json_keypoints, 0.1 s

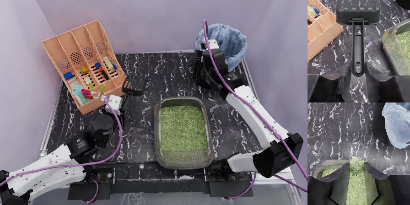R 360 -178 282, 82 10 -56, 8 -99 -7, 27. L 218 150 221, 91 -30 -27, -32 -95 -2, 21. Camera -182 6 952, 51 1 -86, -1 -100 -2
{"right": {"points": [260.8, -190.9, 348.4, 358.0, -155.1, 283.4, 361.6, -201.8, 280.1]}, "left": {"points": [108.6, 186.0, 253.3, 211.7, 130.3, 220.2, 224.9, 169.7, 220.9]}}

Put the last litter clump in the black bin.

{"right": {"points": [299.5, -224.8, 403.9, 403.8, -197.9, 350.0, 406.8, -217.7, 349.7]}, "left": {"points": [112.5, 176.8, 250.7, 209.0, 113.4, 216.6, 218.6, 131.0, 216.9]}}
